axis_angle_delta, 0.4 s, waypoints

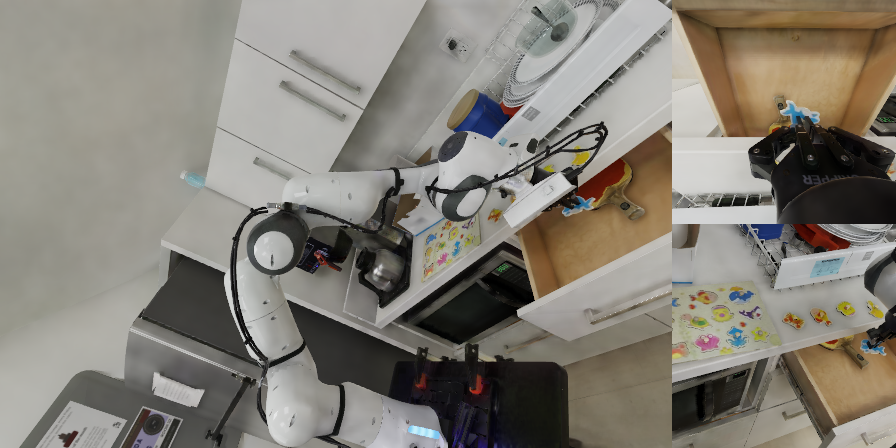R 544 -340 -11, 18 5 -98, -26 96 1, 11. Camera -26 -774 567, 49 86 -16, 31 -34 -89

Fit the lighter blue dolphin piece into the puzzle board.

position: 1.4 10.6 7.3; rotation: -0.13 0.64 0.75 3.5; gripper: 0.0
